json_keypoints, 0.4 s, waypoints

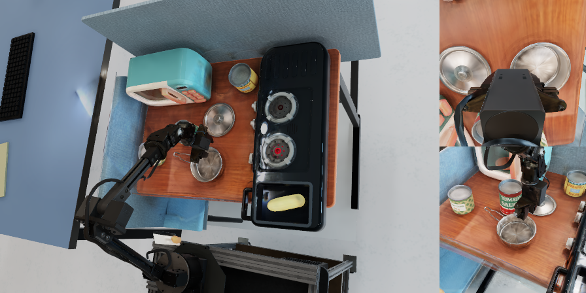R 324 -13 48, -1 0 -100, -99 15 1, 29. Camera 160 -499 892, 17 46 -87, 11 -89 -45
{"arm": {"points": [326.0, -13.0, 167.9, 348.5, -16.4, 47.6, 300.3, -9.0, 48.2]}}

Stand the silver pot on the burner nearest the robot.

{"arm": {"points": [324.1, -12.1, 151.3, 345.8, -15.5, 31.0, 299.7, -8.5, 31.5]}}
